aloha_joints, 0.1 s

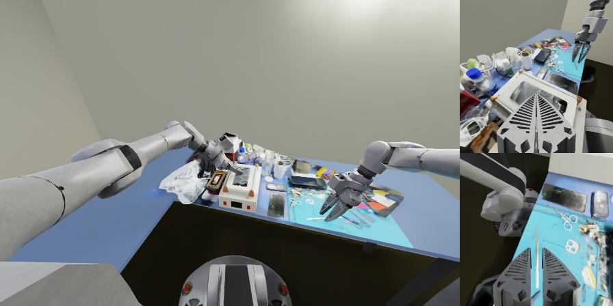R joints -13 -56 -99 -45 23 23 70, 264 -390 21, -2 34 -94, 100 8 0, 29. L joints 23 20 59 -47 -20 23 -58, 435 -23 127, 21 -68 -71, -96 -29 0, 0. Base. Camera -237 25 630, 86 1 -51, 1 -100 0
[0.398, 0.351, 1.024, -0.828, -0.345, 0.393, -1.019, 0.00, -0.233, -0.972, -1.729, -0.779, 0.396, 0.406, 1.228, 0.24, 0.000, 0.000, 0.000]

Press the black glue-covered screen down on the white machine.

[0.398, 0.349, 1.025, -0.821, -0.345, 0.389, -1.019, 0.00, -0.234, -0.971, -1.729, -0.777, 0.396, 0.407, 1.228, 0.24, 0.000, 0.000, 0.000]
